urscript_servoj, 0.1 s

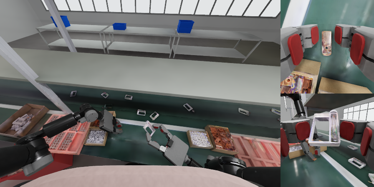R joints -85 95 -160 -15 -162 -106 6, 349 -68 236, 60 78 16, 79 -61 -2, 32. L joints -115 -85 143 -67 -36 61 36, 434 175 25, 8 -36 -93, -98 -19 -1, 39. Torso joints 205. Base. Camera 80 2 881, 69 -1 -73, 0 -100 1
servoj([-1.4751, 1.6641, -2.7848, -0.2637, -2.8239, -1.8531, 0.0972]) # right
rq_move(177) # right
servoj([-2.0031, -1.4866, 2.5043, -1.1704, -0.6227, 1.0733, 0.6234]) # left
rq_move(161) # left
set_torso([0.205])
set_base([0.000, 0.000, 0.0000])

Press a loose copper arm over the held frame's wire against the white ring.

rq_move(198) # right
servoj([-2.0031, -1.4893, 2.5037, -1.1609, -0.6227, 1.0673, 0.6283]) # left
rq_move(160) # left
set_base([0.000, 0.000, 0.0002])
